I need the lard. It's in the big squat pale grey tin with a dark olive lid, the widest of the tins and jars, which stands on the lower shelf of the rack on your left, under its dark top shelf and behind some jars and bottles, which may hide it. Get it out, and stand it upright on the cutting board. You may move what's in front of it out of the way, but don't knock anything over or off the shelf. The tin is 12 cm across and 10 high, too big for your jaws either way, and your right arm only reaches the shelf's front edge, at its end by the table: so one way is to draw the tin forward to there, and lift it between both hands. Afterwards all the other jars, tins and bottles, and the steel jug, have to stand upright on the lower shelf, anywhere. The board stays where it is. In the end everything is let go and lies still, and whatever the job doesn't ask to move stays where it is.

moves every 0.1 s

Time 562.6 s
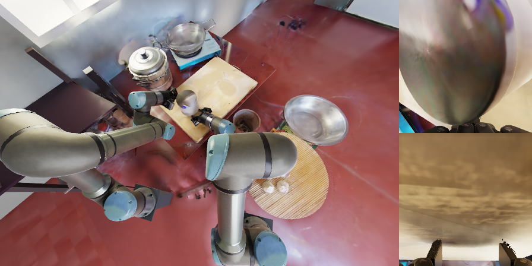C567 R470701369440553560429500429059 L447683390539572557448568449000

R502512500 L500513505
R500508499 L499508502
R500507499 L500505502
R500505499 L500502501
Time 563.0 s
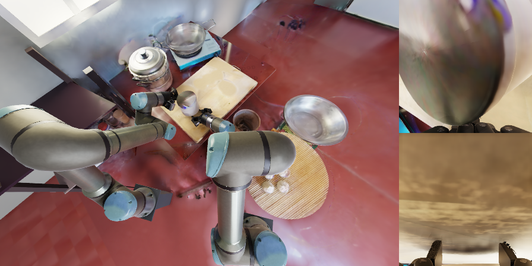C567 R470702369440553560429501429059 L447686391539572557448568449000

R500505499
R500504499
R500504499
R500503499
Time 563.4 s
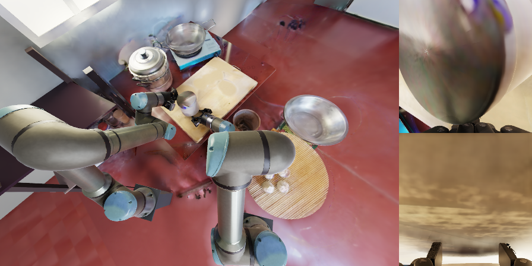C567 R470703369440553560429500429059 L447686391539572557448568449000

R500502500
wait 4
R501501499
R502501498
R503501496 L499500501
R505501495 L499500502
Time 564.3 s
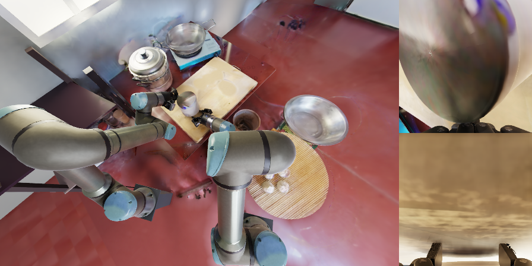C567 R471703368440553560429500429059 L447686391539572557448569449000

R506501493 L498500502
R508501493 L497500502
R509500491 L493496501500501500540
R510500491 L490493501500501500540
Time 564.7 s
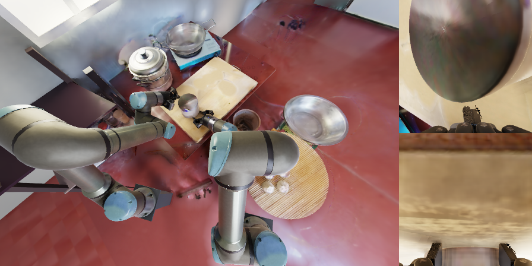C567 R473703366440553560429500429059 L446686391540572557448569449002

R512495487 L484484499500500500540
R515491485 L480477497500499500540
R519480480500500500513 L475468493501499500540
R522475478500500500513 L474466490500500500540
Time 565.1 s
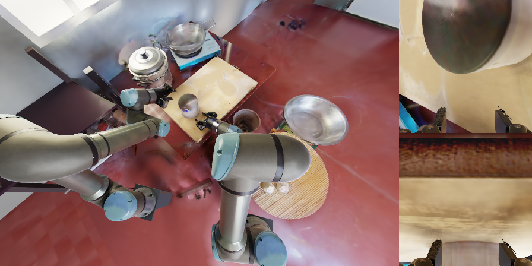C567 R479699360440553560430500429065 L439677390540572557448569449058

R522470478500500500523 L475467490500500500536
R520471480500500500512 L478470490500500500523
R514478486499500500515 L485478493501500500510
R510485490499500500505 L489485494
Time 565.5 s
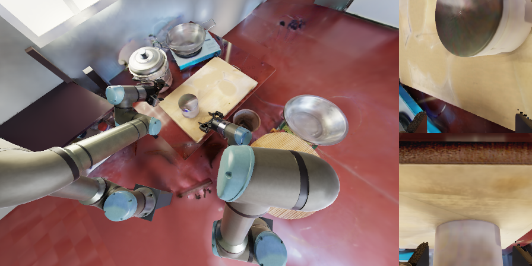C567 R485690354440553560430500429083 L432667387540572557448569450087

R505494496 L495494497
R502497498 L497497498
hold
hold
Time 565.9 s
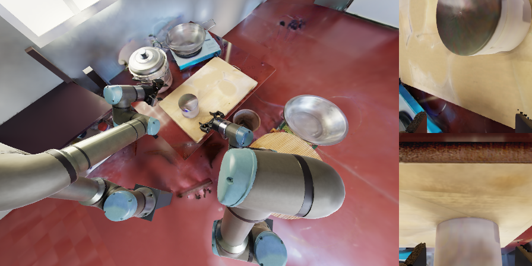C567 R486688353440553559430500429087 L431666386540572557448569450087

hold
hold
hold
hold
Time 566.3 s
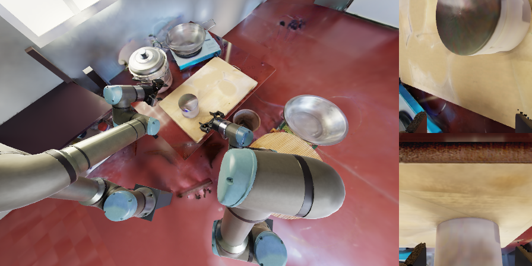C567 R486688353440553559430500429087 L431666386540572557448569450087

hold
hold
hold
hold
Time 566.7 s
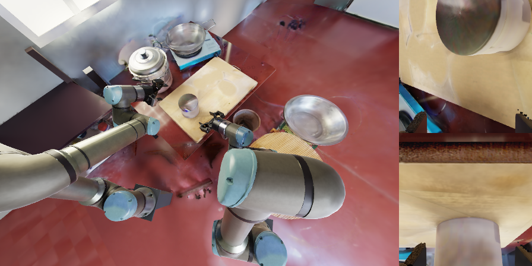C567 R486688353440553559430500429087 L431666386540572557448569450087

hold
hold
hold
hold
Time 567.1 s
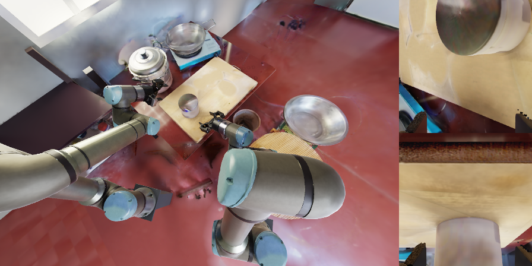C567 R486688353440553559430500429087 L431666386540572557448569450087

done
